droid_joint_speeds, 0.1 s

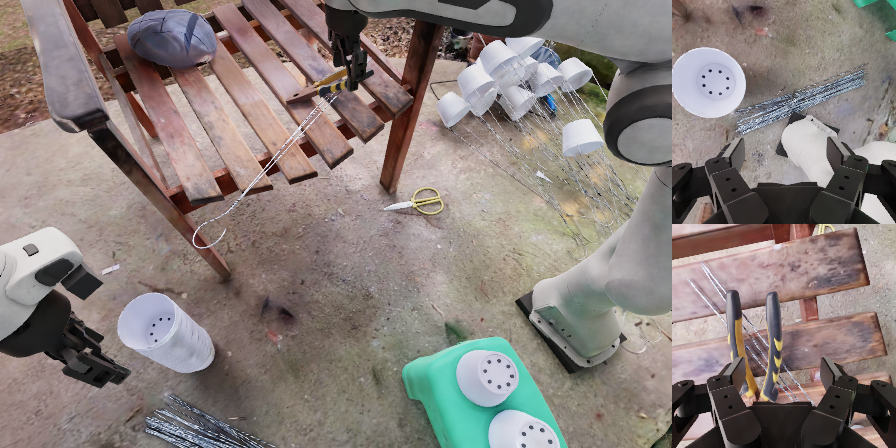R joints 24 21 10 -69 -4 89 84, 563 -144 457, 0 -1 -100, -99 10 0, 68. L joints -7 -47 -3 -138 -11 79 10, 231 395 442, -24 -10 -97, -88 -41 26, 73. Camera 18 156 969, 42 -22 -88, -45 -89 0

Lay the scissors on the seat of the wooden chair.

[0.03, -0.43, 0.02, -0.55, 0.07, 0.12, 0.07, 0.20, 0.00, 0.00, 0.00, 0.00, 0.00, 0.00, 0.00, 0.14]
